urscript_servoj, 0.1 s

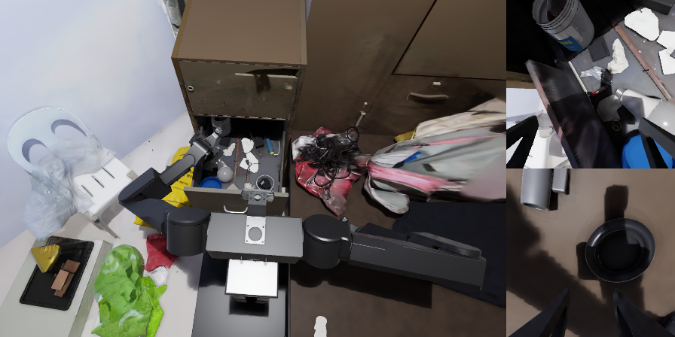R joints -54 101 116 -125 -51 -1 39, 93 -420 77, 0 0 -100, 65 -76 0, 43. L joints 38 -46 -44 115 36 12 -81, 452 233 205, 58 -1 -82, -49 -80 -34, 99. Camera -197 -2 1278, 46 2 -89, 7 -100 1
servoj([-0.9390, 1.7669, 2.0176, -2.1890, -0.8885, -0.0228, 0.6785]) # right
rq_move(147) # right
servoj([0.6627, -0.8093, -0.7756, 2.0099, 0.6240, 0.2028, -1.4205]) # left
rq_move(2) # left

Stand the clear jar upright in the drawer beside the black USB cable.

servoj([-0.9394, 1.7743, 2.0142, -2.1914, -0.8919, -0.0191, 0.6827]) # right
rq_move(144) # right
rq_move(3) # left
